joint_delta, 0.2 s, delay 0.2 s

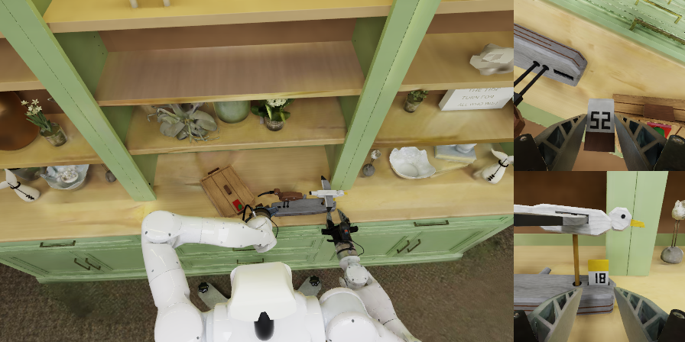R joints 50 45 -91 -110 39 -15 -13, 449 -336 55, 98 1 -18, 1 -100 0, 38. L joints 1 -68 18 -113 42 33 -74, 470 -22 102, 65 -5 -76, -25 93 -28, 29. Camera -85 4 1265, 54 -2 -84, -7 -100 -2

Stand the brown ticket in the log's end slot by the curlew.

R500500500500500500500501 L483387562573533466504471
